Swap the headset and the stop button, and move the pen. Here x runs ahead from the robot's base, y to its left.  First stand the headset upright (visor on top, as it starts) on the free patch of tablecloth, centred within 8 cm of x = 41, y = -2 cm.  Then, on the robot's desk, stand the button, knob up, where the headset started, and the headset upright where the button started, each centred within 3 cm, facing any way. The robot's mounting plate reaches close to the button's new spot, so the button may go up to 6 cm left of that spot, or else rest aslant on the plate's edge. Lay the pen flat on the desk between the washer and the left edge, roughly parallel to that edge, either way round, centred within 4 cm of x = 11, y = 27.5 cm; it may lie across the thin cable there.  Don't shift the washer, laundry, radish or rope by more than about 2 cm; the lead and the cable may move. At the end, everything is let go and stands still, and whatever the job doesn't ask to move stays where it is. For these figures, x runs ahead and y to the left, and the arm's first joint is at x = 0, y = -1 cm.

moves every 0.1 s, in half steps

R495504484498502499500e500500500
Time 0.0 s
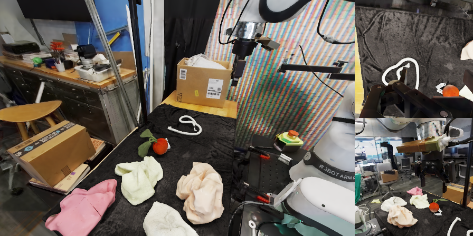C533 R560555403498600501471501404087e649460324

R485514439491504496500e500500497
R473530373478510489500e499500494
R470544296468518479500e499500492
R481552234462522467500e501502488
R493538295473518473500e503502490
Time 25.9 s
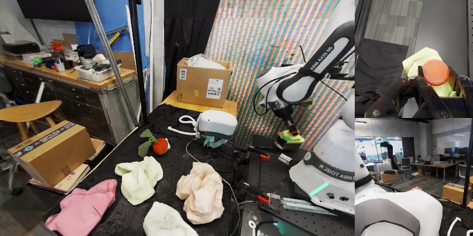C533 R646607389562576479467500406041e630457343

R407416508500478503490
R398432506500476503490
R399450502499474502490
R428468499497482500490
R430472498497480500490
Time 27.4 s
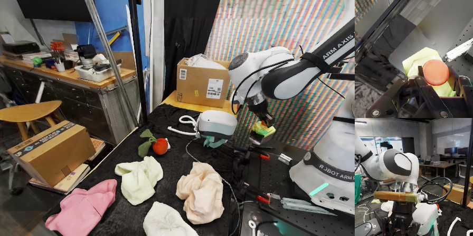C533 R602592384563577510515501401041e632457328

R453488425497462500490
R462492430497466500490
R463492423499464502490
R462492420499462502490
R466492428499466502490
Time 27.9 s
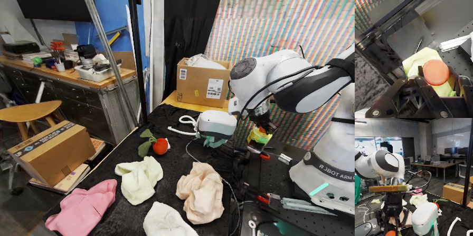C533 R592591370558577525539500408041e636457324

R464492424497462500490
R461492421497462500490
R466492428497466500490
R463494425498464499490e519502504
R460494423498462499490e514502505
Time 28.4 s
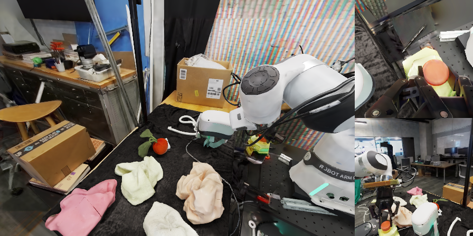C533 R585591357551578538559501419041e639458323

R464494428498464499490
R458494422497464500490
R454494418497462500490
R458496426496466499490
R459500417496462499490
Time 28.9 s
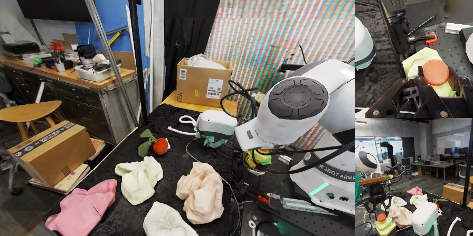C533 R578590345540578549576502435041e641458323

R462504410497458498490
R469506425497466498490
R475510417494462498490
R480512410494458498490
R490514400494452498490
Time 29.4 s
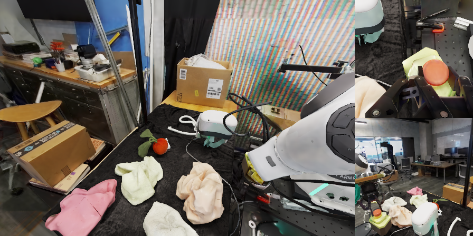C533 R573590332527578557590502456041e640458323

R498516392494448498490
R514518391494446498490
R524520393494446498490
R535520399494446498490
R542522404494444498490
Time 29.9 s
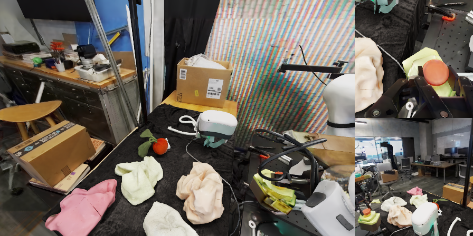C533 R576593313507578562599501488041e643458323

R544524408494444498490
R545522409494444498490
R545522409496446499490
R547522410494446498490
R549538417495450496490
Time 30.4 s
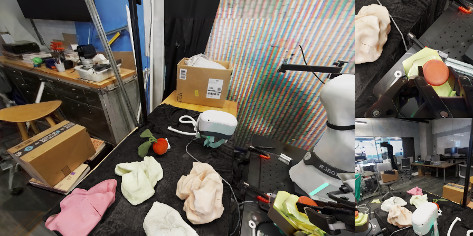C533 R583595299487578561598501519041e647459324

R548548429495458496490
R544554441496466495490
R534558461498478496490
R526556475497488498490
R520554483497494498490
